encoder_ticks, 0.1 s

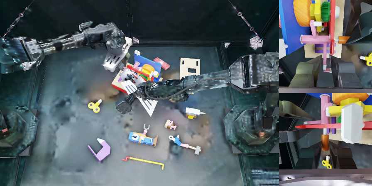R joints -9 17 17 -59 33 -18, 170 16 107, 54 48 -70, -36 -62 -70, 15. L joints 30 28 -14 -3 72 -121, 238 35 111, -3 -8 -100, -88 47 -2, 15. Camera -313 -21 961, 45 -1 -89, -1 -100 1
1946,2236,2242,1378,2419,1847,15,2394,2364,1894,2009,2867,669,15

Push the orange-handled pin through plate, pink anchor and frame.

1940,2235,2243,1379,2418,1839,0,2394,2364,1894,2009,2867,669,15
